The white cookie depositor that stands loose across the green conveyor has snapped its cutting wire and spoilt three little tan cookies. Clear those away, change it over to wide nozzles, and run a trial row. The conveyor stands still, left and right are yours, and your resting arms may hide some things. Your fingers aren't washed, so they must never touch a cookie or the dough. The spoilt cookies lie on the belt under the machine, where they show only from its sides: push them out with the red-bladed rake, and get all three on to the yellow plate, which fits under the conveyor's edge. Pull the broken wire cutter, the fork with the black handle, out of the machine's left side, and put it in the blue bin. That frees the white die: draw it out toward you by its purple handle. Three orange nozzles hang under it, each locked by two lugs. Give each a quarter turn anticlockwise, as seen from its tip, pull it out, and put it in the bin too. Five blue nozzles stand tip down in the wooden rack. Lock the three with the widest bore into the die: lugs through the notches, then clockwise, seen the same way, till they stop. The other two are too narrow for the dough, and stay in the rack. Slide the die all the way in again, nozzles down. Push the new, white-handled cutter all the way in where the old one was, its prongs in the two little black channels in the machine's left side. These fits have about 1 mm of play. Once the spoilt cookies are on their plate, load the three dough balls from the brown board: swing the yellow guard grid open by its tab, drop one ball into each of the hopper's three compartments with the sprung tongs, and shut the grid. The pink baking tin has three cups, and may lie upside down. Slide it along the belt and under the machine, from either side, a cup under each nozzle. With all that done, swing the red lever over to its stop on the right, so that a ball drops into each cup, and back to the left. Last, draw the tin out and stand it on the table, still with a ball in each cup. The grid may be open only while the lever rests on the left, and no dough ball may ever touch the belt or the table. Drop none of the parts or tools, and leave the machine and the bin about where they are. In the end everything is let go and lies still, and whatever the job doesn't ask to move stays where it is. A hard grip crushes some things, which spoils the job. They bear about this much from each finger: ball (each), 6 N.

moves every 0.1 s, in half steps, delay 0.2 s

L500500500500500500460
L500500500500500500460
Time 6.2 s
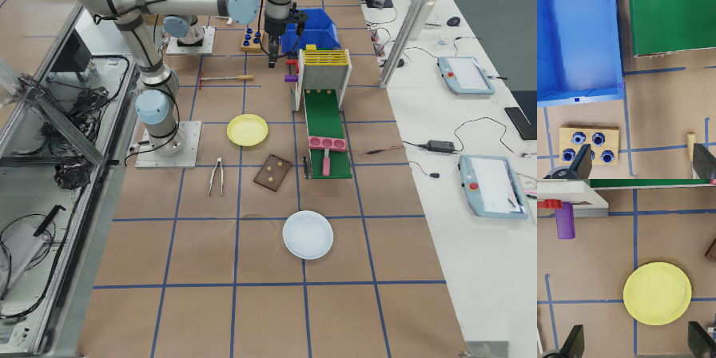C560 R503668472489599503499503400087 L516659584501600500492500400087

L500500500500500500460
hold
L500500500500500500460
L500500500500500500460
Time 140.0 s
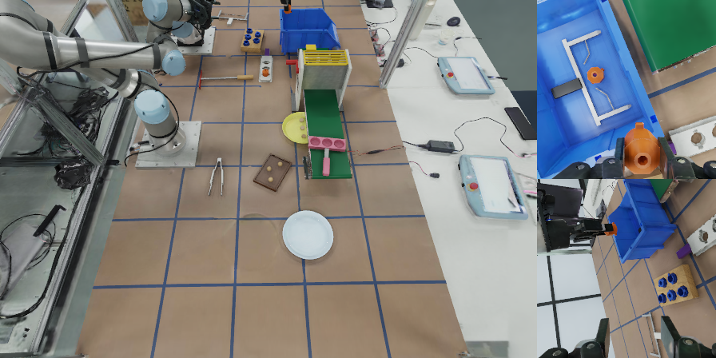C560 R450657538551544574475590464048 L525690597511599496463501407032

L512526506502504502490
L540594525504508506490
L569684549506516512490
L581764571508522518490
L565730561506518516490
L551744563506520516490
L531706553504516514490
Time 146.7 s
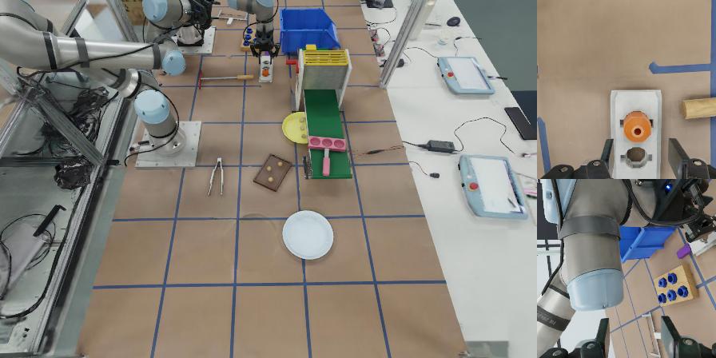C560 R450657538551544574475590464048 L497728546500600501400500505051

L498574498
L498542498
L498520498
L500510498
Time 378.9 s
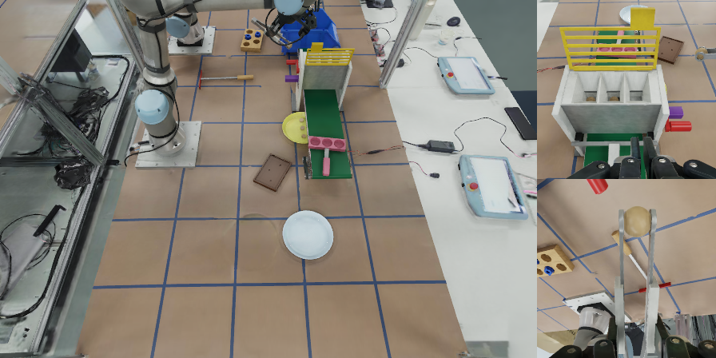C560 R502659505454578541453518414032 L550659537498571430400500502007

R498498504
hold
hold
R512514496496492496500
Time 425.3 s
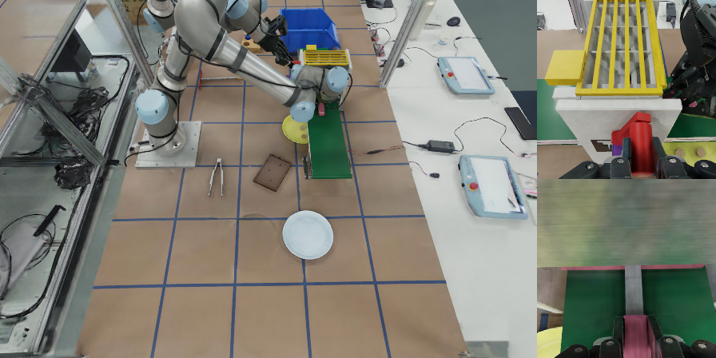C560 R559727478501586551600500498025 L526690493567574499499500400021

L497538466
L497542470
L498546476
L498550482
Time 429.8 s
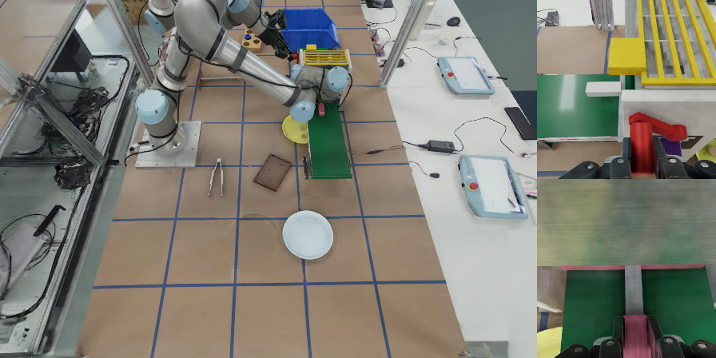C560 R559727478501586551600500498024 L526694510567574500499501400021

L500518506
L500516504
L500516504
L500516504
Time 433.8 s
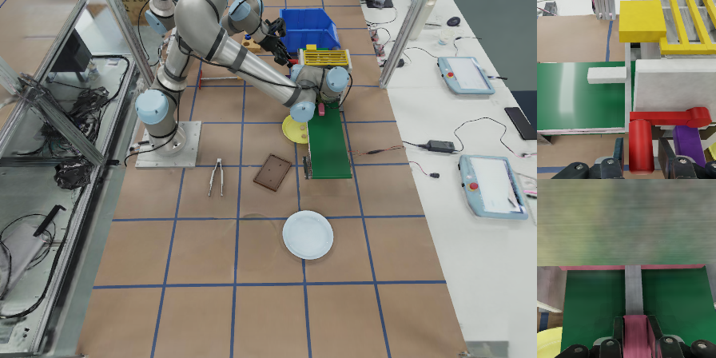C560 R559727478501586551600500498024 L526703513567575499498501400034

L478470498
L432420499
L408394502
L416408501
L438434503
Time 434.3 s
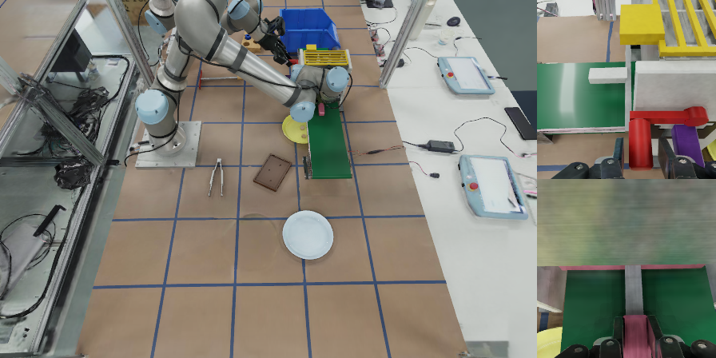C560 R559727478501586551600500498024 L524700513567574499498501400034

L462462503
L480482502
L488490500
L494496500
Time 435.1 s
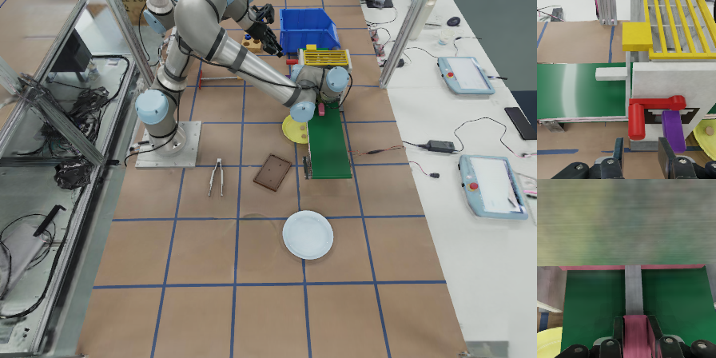C560 R559727478501586551600500498024 L515690513567574499498501400034

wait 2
R500498488
R500494478
R499492466
R501490460
R501490454
R501492452
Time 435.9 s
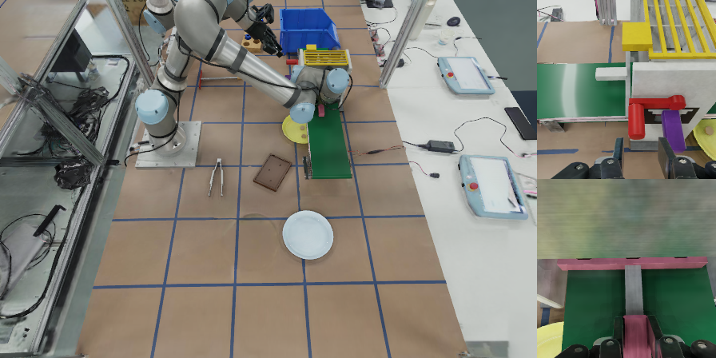C560 R559727476500586551600501498024 L515690513567574499498500400034

R501494452
R501494452
R501494452
R501494452
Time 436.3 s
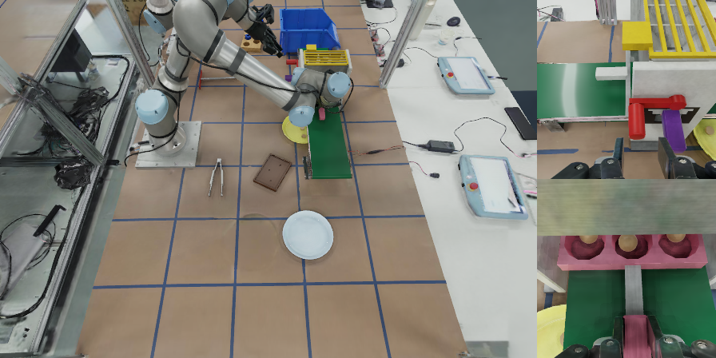C560 R559726471500586551600501498024 L515690513567574499498501400034

R501494450
R501494450
R501494452
R501494454
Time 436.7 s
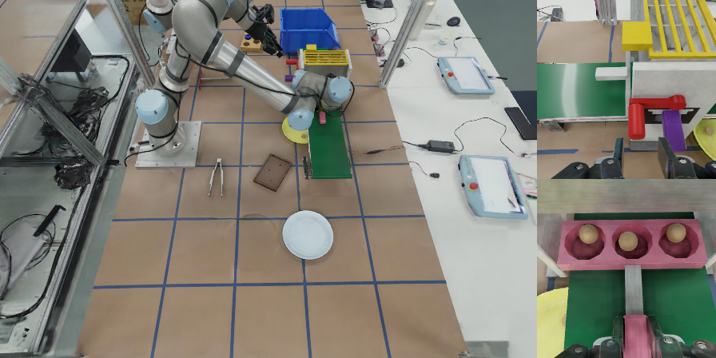C560 R559726465500586551600501498024 L515690513567574499498501400034

R501496462
R501496466
R501496468
R501494468
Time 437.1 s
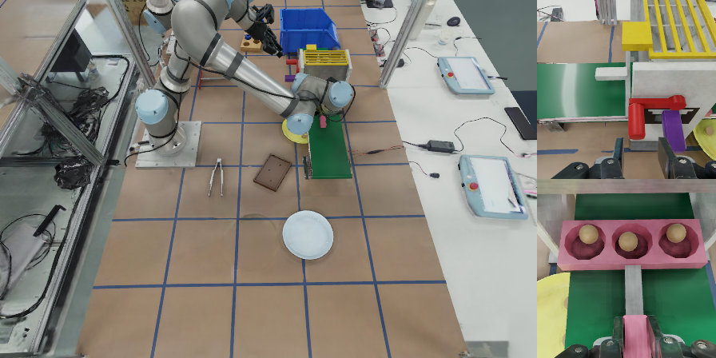C560 R558726460500586551600501498024 L515690513567574499498501400034

R501492470
R500490472
R500490476
R500490480
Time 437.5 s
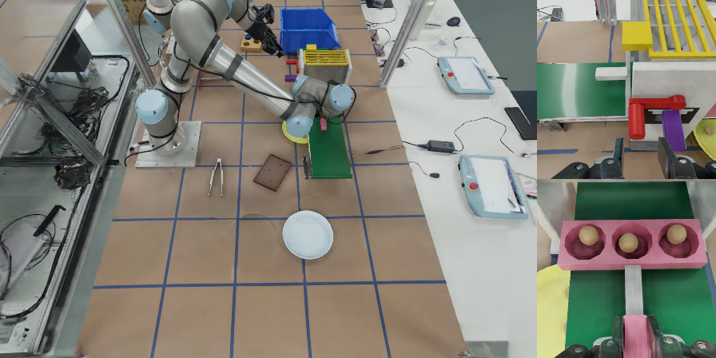C560 R558726456500586551600501498024 L515690513567574499498501400034

R502482478
R502476478
R502468478
R502462478
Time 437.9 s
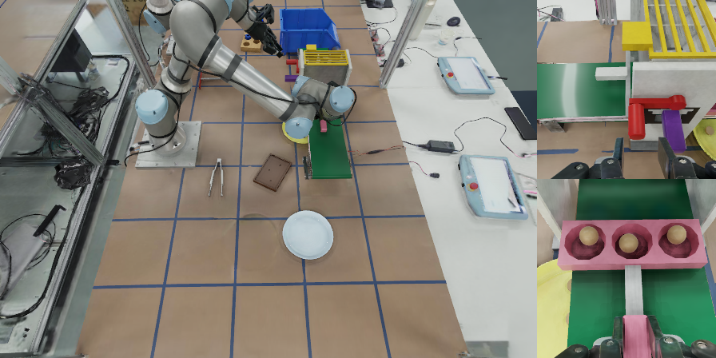C560 R558725453500586551600501498024 L515690513567574499498501400034

R502468482
R502476488
R502484492
R502490496
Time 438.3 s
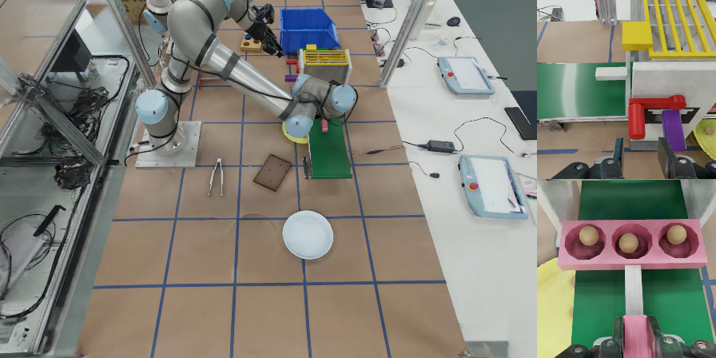C560 R558721451500586551600501498024 L515690513567574499498501400034

R502494498
hold
hold
hold
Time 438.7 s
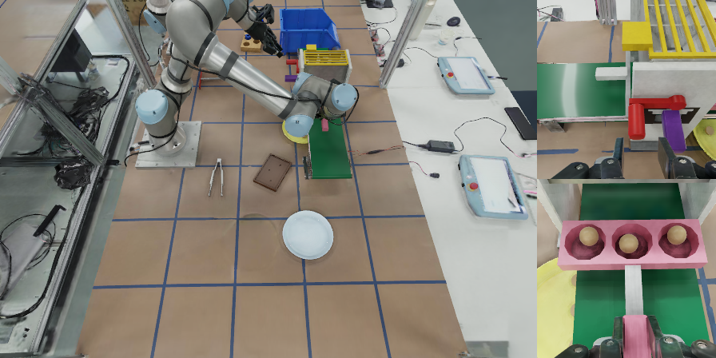C560 R559720450501586551600500498024 L515690513567574499498501400034

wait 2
R488504500500496500490
R456506497498488500490
R410512492498476500490
R360516486496462500490
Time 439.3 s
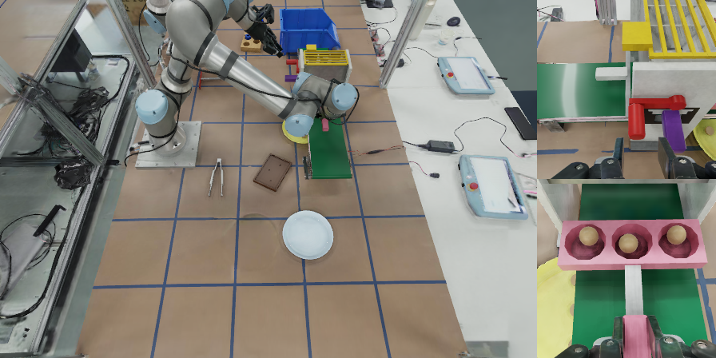C560 R559719450501586551600500498024 L515690513567574499498501400034

R318520485498452500490
R290522488500444500490
R282522494502442500490
R296522497504446500490
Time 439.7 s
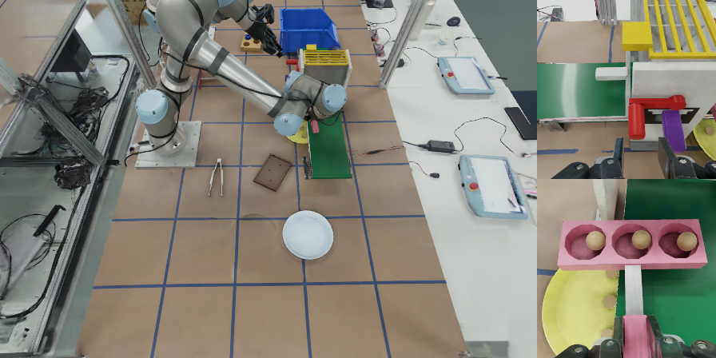C560 R544721449494587549599500512024 L515690513567574499498501400034

R336518501504456500490
R388512502502470500490
R432508501502482500490
R464504501500492502490
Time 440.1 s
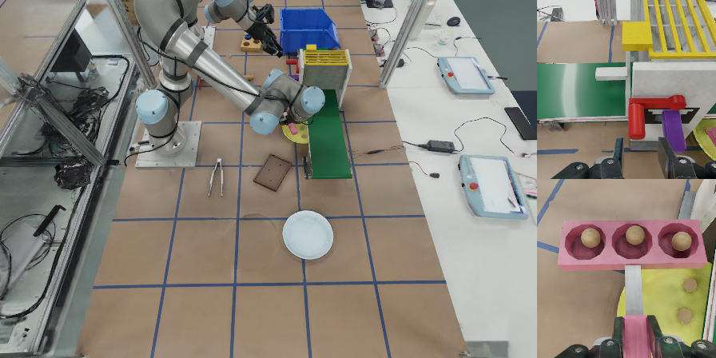C560 R520724448483586547594499534024 L515690513567574499498501400034

R482502500
R490500500
R494500500
hold
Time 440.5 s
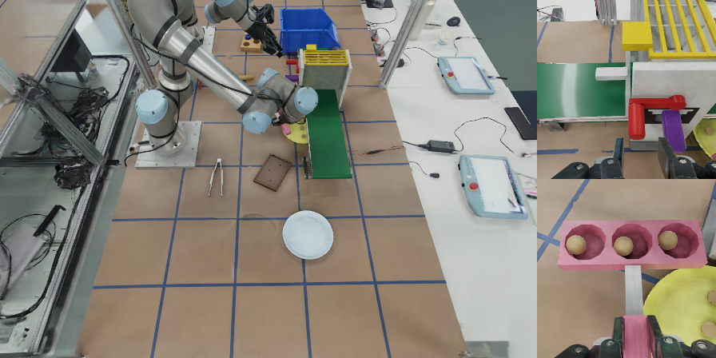C560 R515724448481586547592499539024 L515690513567574499498501400034

hold
hold
R490526508502498500490
R464584525502496500490
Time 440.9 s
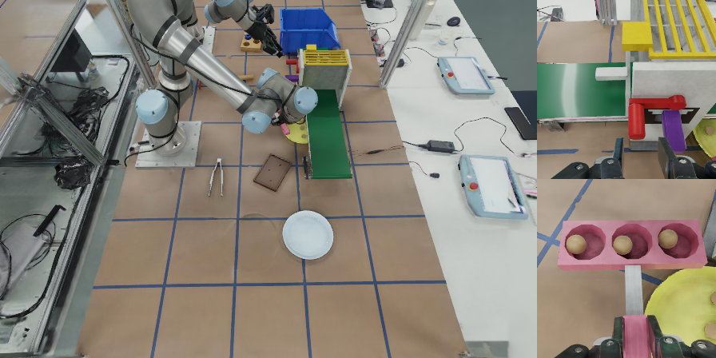C560 R514724448480586547592500539024 L515690513567574499498501400034

R437634541502492500490
R425646547500492502490
R437616539500494502490
R456576527
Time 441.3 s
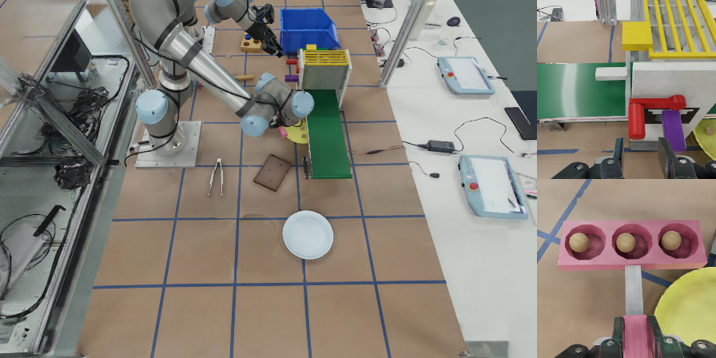C560 R510732450479586547591500540024 L515690513567574499498501400034

R476542516
R488522508
R494512506
R498506504
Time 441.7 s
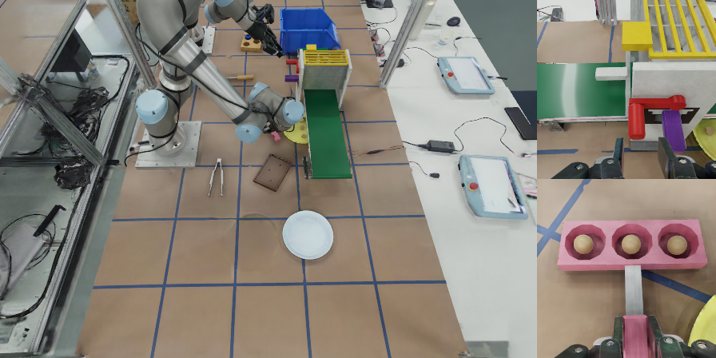C560 R504743454478586546591501542024 L515690513567574499498501400034

R500504502
hold
hold
R502498500500500500519
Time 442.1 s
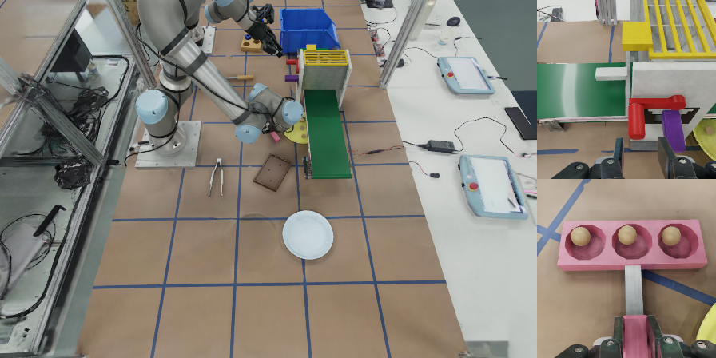C560 R504744454478586546591501542024 L515690513567574499498501400034

R502498498500500500519
R502498498500500500519
R502498498500500500519
R500498500500500500515
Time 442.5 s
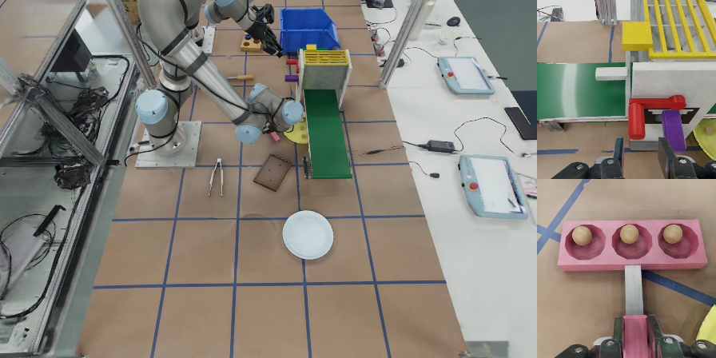C560 R504744455478586546591501542026 L515690513567574499498501400034

hold
hold
R508480488
R521434462
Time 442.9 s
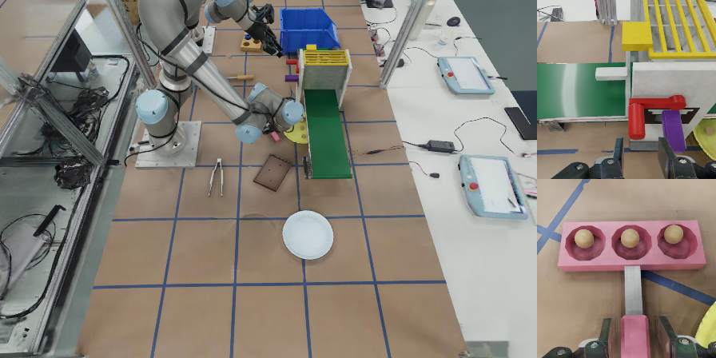C560 R504744455478586546591501542043 L515690513567574499498501400034

R531386437
R531372431
R523396444
R513430464
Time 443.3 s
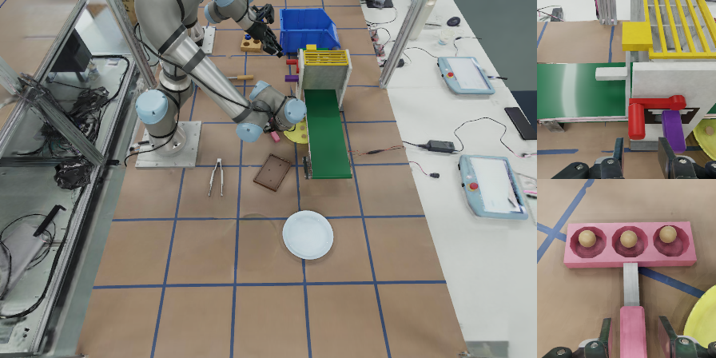C560 R506738451477586546591501542043 L515690513567574499498501400034

R508460480
R504480490
R502490494
R502496496
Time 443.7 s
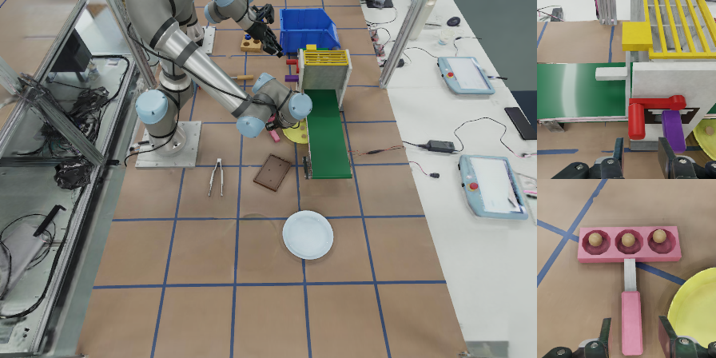C560 R508728446478586546591501542043 L515690513567574499498501400034

hold
hold
hold
hold
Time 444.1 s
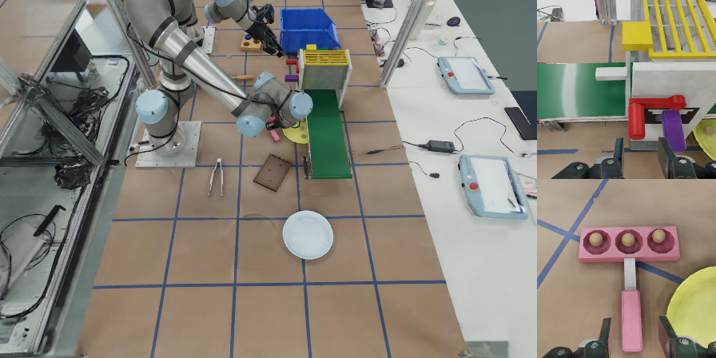C560 R508727445478586546591501542043 L515690513567574499498501400034

hold
hold
hold
hold
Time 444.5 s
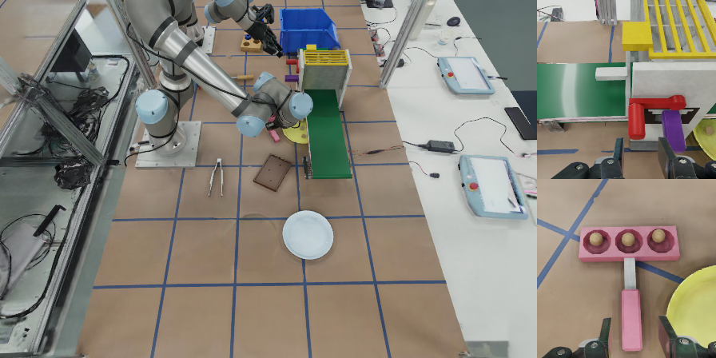C560 R508727445478586546591501542043 L515690513567574499498501400034

hold
hold
hold
hold
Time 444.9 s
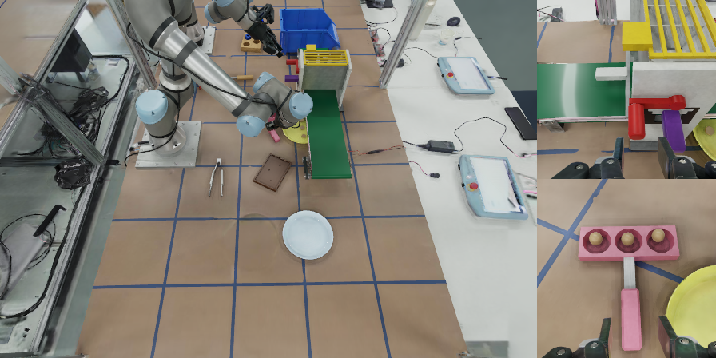C560 R508727445478586546591501542043 L515690513567574499498501400034

hold
hold
hold
hold
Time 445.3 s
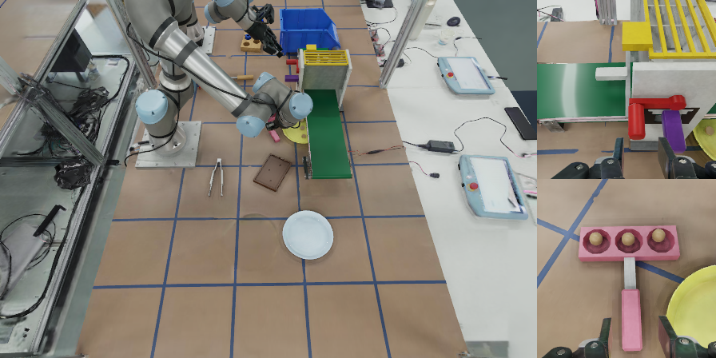C560 R508727445478586546591501542043 L515690513567574499498501400034

done
